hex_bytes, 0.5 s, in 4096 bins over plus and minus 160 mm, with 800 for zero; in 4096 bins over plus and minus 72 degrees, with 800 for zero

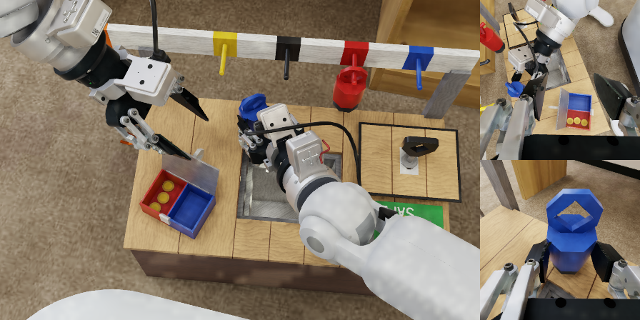R 20 903 470, -35 50 79, 91 -1 41, 44. L -59 699 332, 60 78 -19, -40 9 -91, 56. Camera 1184, 0 92 39, 100 0 0

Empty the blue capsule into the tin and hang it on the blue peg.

7E26D038187D8FB4D1FFF8008008008008008006AA
